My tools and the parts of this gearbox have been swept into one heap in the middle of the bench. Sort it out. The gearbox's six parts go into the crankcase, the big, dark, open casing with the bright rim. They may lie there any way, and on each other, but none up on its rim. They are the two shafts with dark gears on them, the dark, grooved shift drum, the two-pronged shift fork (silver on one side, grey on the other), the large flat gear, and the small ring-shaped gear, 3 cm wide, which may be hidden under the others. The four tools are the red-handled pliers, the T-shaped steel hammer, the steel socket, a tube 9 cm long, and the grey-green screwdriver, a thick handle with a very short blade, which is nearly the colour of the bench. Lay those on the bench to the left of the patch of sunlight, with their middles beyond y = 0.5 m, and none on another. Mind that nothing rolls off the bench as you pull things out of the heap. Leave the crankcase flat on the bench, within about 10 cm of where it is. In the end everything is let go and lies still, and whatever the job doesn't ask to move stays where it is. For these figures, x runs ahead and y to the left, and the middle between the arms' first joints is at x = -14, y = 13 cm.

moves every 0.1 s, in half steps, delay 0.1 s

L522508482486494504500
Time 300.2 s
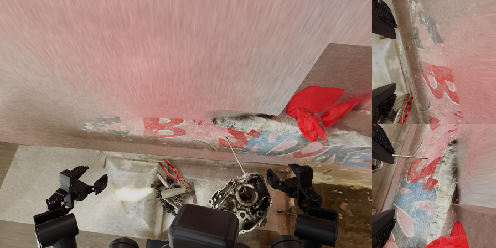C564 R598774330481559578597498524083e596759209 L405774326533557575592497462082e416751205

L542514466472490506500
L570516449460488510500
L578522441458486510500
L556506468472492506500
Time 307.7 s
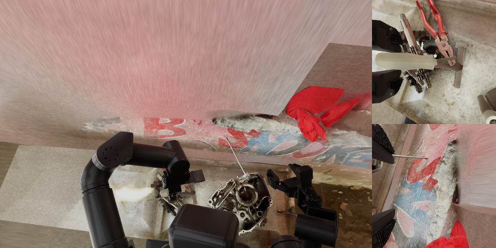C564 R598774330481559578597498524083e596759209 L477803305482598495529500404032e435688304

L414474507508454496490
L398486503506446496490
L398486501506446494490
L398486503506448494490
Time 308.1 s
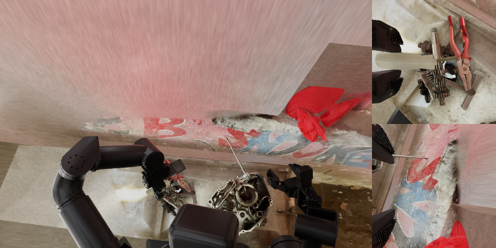C564 R598774330481559578597498524083e596759209 L461798306487599495557503418032e416683294

L402486501506450494490
L422488501506460496490
L440490500504468496490
L470494500502484498490
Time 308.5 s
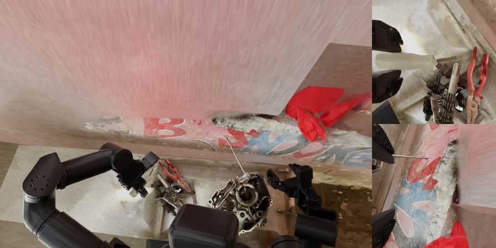C564 R598774330481559578597498524083e596759209 L443796306492600495580503440032e398683280

L488498502
hold
hold
L468510496500492498490
L436520494502486498490
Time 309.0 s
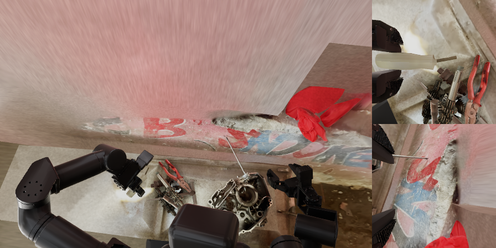C564 R598774330481559578597498524083e596759209 L440795306493600496583503444032e395684275

L400532493502480498490
L388536493502476498490
L378540493504472498490
L380540493504474498490
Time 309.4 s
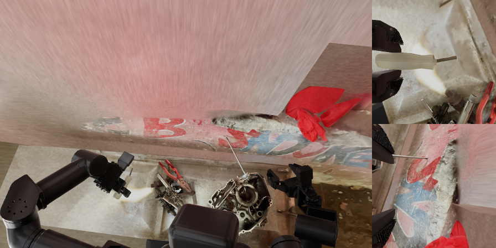C564 R598774330481559578597498524083e596759209 L421802306496600497590503456032e388689263

L378540491502474498490
L378540491502474498490
L378542487502474498490
L378542489502474498490
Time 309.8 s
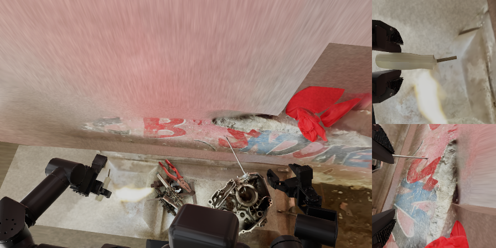C564 R598774330481559578597498524083e596759209 L397809305498600499596501473032e383694252

L386544489502474498490
L394548489502476498490
L432558489500486500490
L466566490
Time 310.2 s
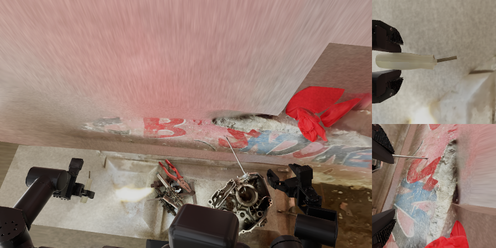C564 R598774330481559578597498524083e596759209 L376818304500600501599500489032e383697250

L496556490
L496544486
L498524490498500500514
L500510494498500500514
